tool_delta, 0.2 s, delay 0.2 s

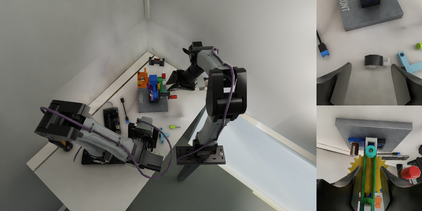R 61 734 487, -45 89 0, 10 5 -99, 32. L -47 791 293, 20 39 90, 97 2 -22, 69. Camera 837, 1 88 47, 100 -1 0

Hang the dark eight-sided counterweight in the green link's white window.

R500500500500500500501 L494512514498501496501
